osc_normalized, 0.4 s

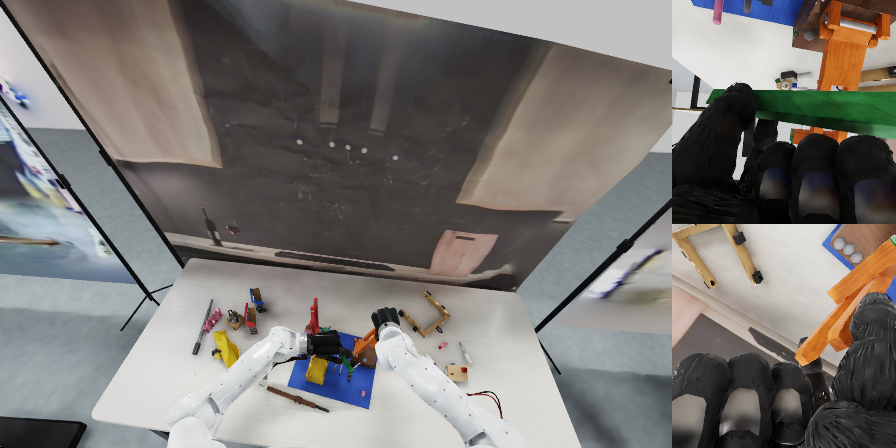R 467 -182 240, 6 20 -98, -98 20 -2, 41, tips -11 -113 187, -13 -171 185, -4 -125 121, 9 -127 110, 20 -126 101. L 389 -62 155, -50 -61 -62, 56 -77 30, 13, tips 7 127 182, 1 160 181, 1 125 124, 13 124 111, 23 124 101. Camera -57 -39 1274, 71 3 -71, 5 -100 1

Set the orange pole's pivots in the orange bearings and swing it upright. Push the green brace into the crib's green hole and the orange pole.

[0.031, 0.166, 0.046, -0.085, 0.014, -0.003, 1.00, 0.000, 0.000, 0.000, 0.000, 0.000, 0.000, 0.000, 0.000, 0.000, 0.000, 0.000, 0.000, 0.000, 0.000, 0.000, 0.000, 0.000, 0.000, 0.000, 0.000, 0.000, 1.00, 0.000, 0.000, 0.000, 0.000, 0.000, 0.000, 0.000, 0.000, 0.000, 0.000, 0.000, 0.000, 0.000, 0.000, 0.000]
